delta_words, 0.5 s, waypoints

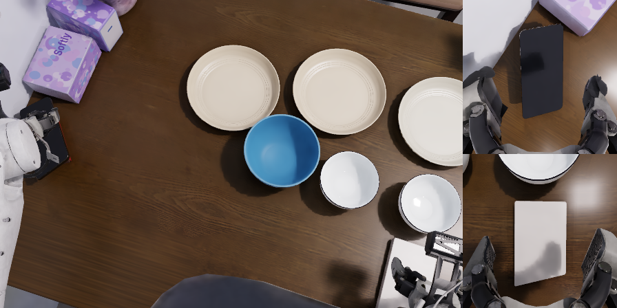R 348 939 59, 19 78 60, 96 0 -29, 105. L -381 908 329, -19 84 51, 94 0 35, 91. Camera 1027, 0 96 28, 100 0 0

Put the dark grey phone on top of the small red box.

done
